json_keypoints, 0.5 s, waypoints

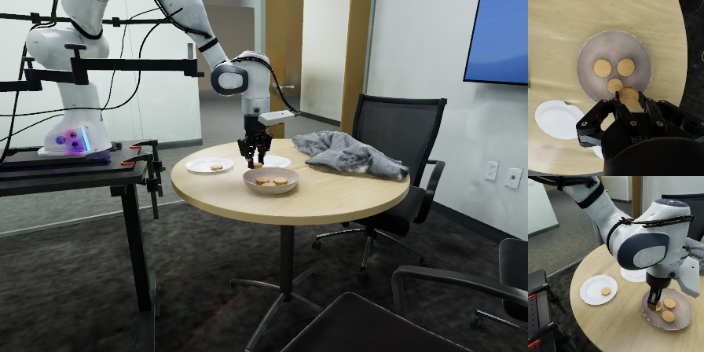R 549 -222 80, 0 0 -100, -83 -56 0, 46. Camera 326 -1248 415, 22 91 -34, 97 -24 0
{"arm": {"points": [549.6, -221.1, 200.2, 576.6, -203.0, 80.1, 521.9, -240.2, 80.4]}}

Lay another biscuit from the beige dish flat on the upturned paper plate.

{"arm": {"points": [412.5, -49.2, 174.2, 421.3, -40.8, 54.2, 402.8, -58.5, 54.3]}}
